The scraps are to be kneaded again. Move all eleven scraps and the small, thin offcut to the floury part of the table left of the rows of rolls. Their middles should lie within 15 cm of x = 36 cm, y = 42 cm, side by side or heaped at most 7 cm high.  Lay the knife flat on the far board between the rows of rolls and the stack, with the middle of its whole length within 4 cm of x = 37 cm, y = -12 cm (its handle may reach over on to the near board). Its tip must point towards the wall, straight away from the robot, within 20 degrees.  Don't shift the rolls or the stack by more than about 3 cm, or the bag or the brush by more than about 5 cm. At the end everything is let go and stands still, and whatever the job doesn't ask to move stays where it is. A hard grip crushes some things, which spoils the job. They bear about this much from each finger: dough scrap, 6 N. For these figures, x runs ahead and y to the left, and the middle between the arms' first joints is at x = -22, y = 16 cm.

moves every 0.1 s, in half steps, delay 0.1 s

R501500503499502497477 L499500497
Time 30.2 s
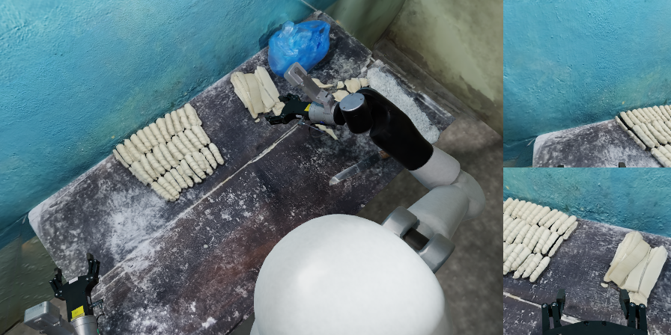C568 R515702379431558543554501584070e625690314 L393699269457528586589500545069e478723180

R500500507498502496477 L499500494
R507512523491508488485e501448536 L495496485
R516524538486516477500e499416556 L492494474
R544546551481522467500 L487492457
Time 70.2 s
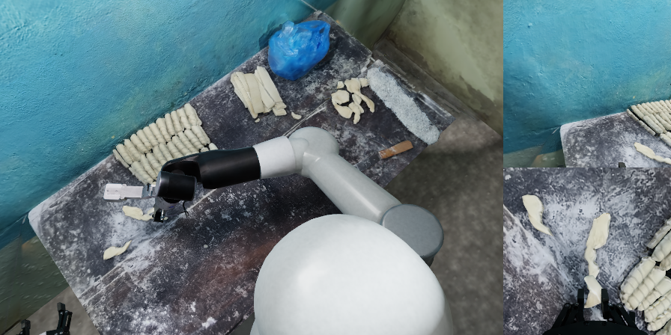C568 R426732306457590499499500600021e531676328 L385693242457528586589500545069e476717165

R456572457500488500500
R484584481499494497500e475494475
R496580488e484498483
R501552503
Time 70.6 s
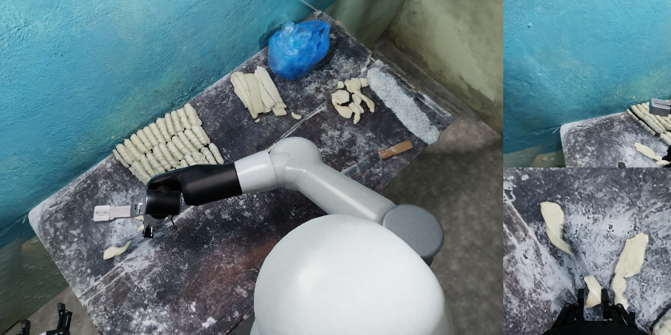C568 R418746299457590495492501600021e522675320 L385693242457528586589500545069e476717165

R501528498
R499512494500498500508
R500508496500498500508
R500504496500500500506
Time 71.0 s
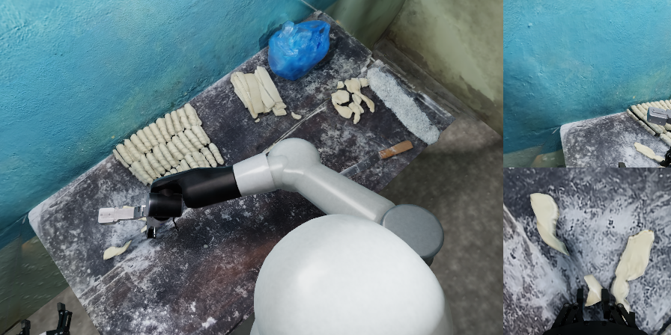C568 R418751299458590496492500600025e521676319 L385693242457528586589500545069e476717165

R500504496e496492500
R500502496e496490500
hold
R499500494
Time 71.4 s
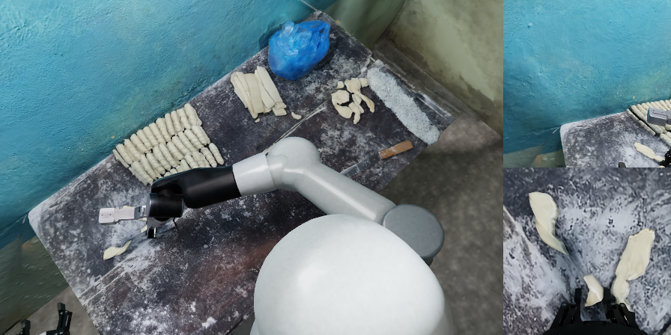C568 R418752300458590497492500600028e521675319 L385693242457528586589500545069e476717165

R499500494
hold
hold
hold
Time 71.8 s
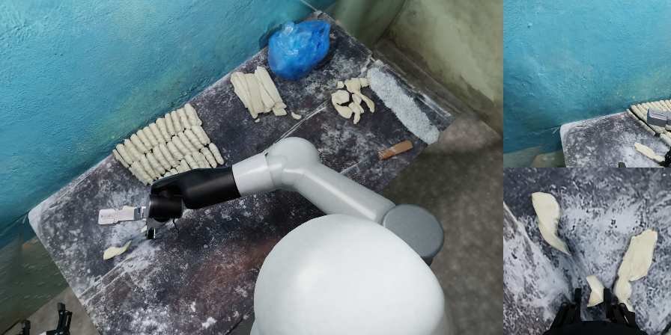C568 R418752299458591496492500600028e521675319 L385693242457528586589500545069e476717165

hold
R500490500
R500480500
R504450505
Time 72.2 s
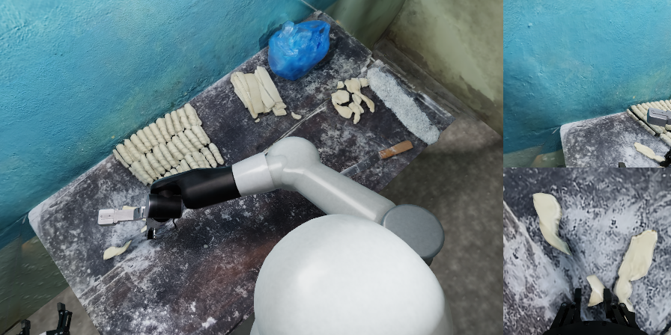C568 R418751298458591496492501600028e521674320 L385693242457528586589500545069e476717165

R509426512
R528420531
R549428547e549448561
R578456572e577452573
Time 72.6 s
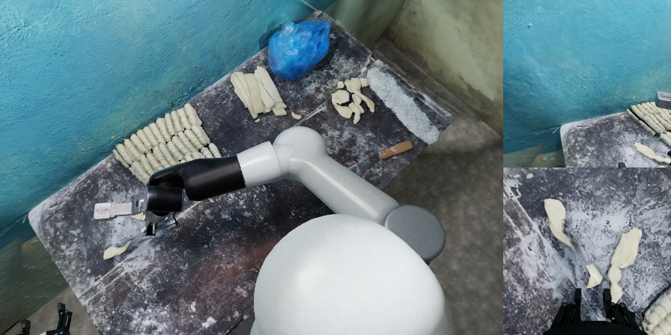C568 R422738300458591495491502600028e526669326 L385693242457528586589500545069e476717165

R598478593
R613498596
R616500590
R620500588
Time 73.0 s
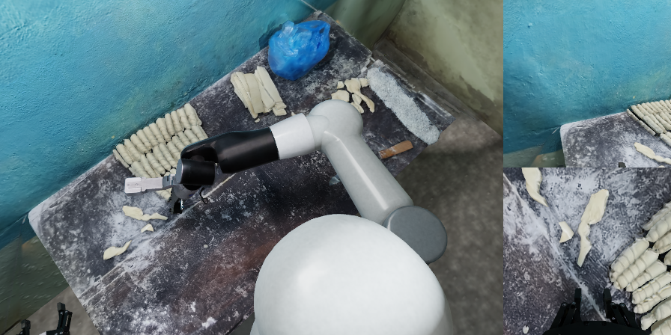C568 R442733316458590495491501600028e546663340 L385693242457528586589500545069e476717165

R620500588e626470536
R622500585501506498500e625468523
R621496586503508499500
R622498580502520501500
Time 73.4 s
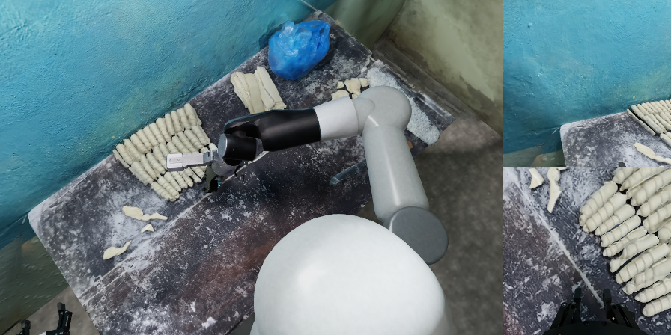C568 R466733332458591496492501600028e571659346 L385693242457528586589500545069e476717165

R623500579500534500500
R625500575498546499500
R626502573500554500500
R627500569501556498500
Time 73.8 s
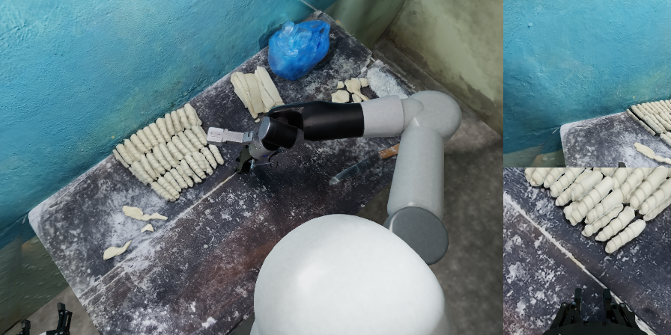C568 R491733348458591507519500598028e596658343 L385693242457528586589500545069e476717165

R629500566501558498500
R629500566500558500500
R633502563498558499500
R634502562498560499500
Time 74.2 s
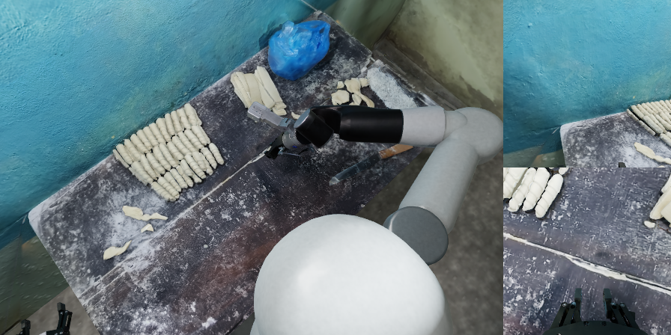C568 R517733361465591524557500582028e616657334 L385693242457528586589500545069e476717165

R634502557500560500500
R635502555501560498500
R636502554499560497500
R635502551498558499500
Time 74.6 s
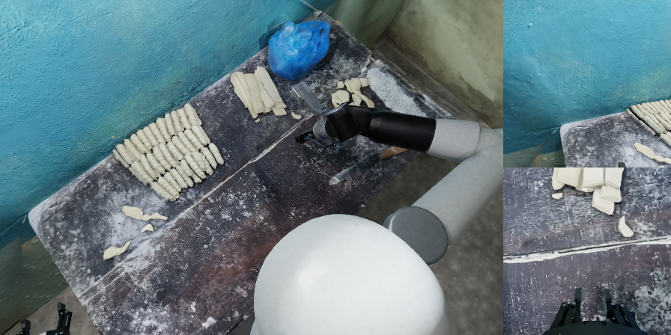C568 R543733373479591536587500550028e630657322 L385693242457528586589500545069e476717165

R638502550500558500500
R639502549500560500500e530472455
R640502544498560499500e522470464
R633512535499552494500
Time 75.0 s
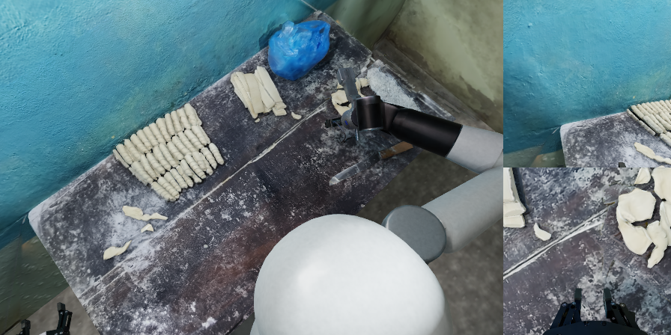C568 R570733384494591541600502509028e637654312 L385693242457528586589500545069e476717165

R617514532499546497500
R579532521498532499500
R551546513498520499500
R522538502498508499500
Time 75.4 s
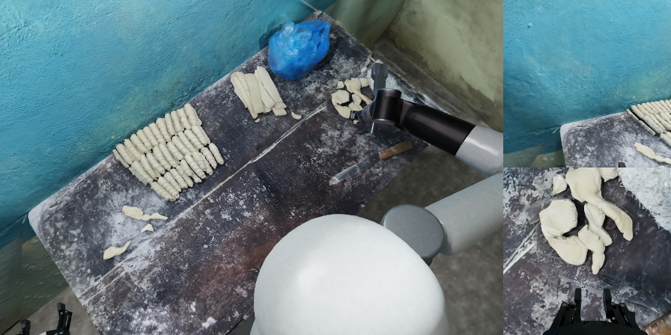C568 R590737390507591541598501481028e638652309 L385693242457528586589500545069e476717165

R509524501
R503512499
R503504499
hold
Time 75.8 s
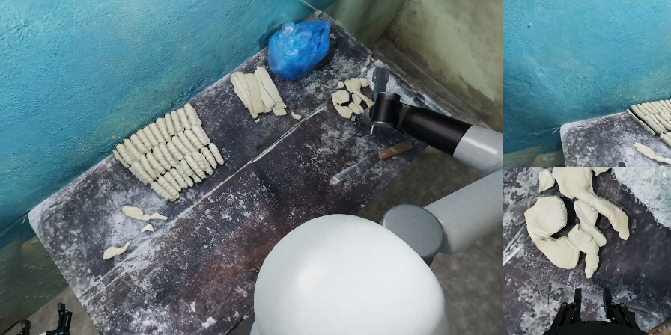C568 R592742390508591540598501478028e638652310 L385693242457528586589500545069e476717165

hold
R502514504
R504526509
R504536512
R504540517
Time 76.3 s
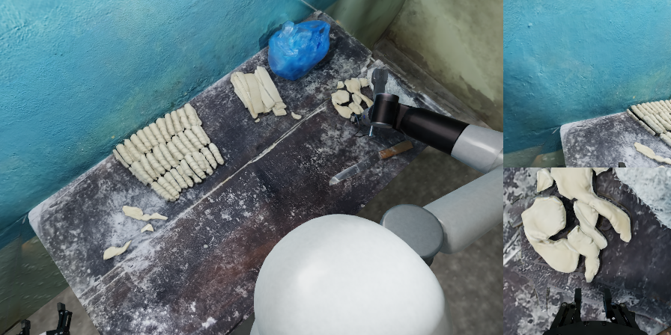C568 R592745392508591540598501478028e637653312 L385693242457528586589500545069e476717165

R503536514
R504530509
R505518508
R505510508
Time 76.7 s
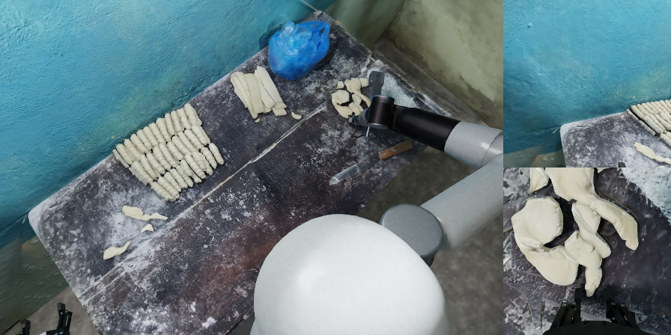C568 R592751395508591540598501478028e634654316 L385693242457528586589500545069e476717165

R504504517
R505502522
R505500522
R503500521
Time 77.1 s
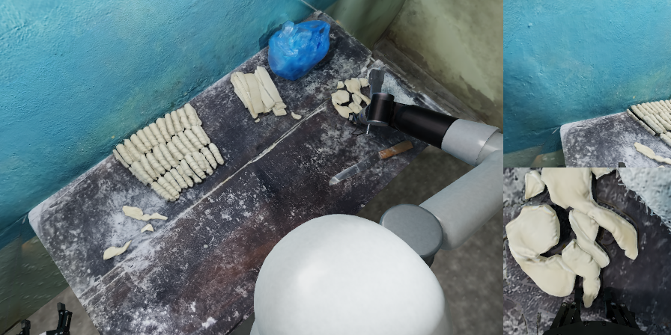C568 R594753398508591540598500478028e633654317 L385693242457528586589500545069e476717165

R500498514
R500498512
R499498506
R498498503
